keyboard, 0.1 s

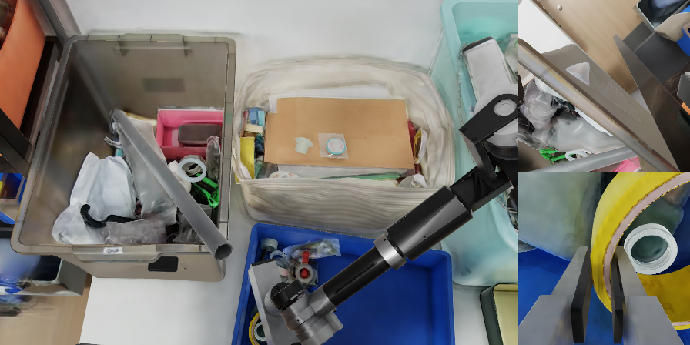R 12 930 175, -10 99 10, 27 12 -95, 8. L -459 618 310, -1 100 -2, -70 1 71, 82. Camera 998, 0 88 47, 100 0 0

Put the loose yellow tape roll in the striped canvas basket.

R> r1 w1 x8
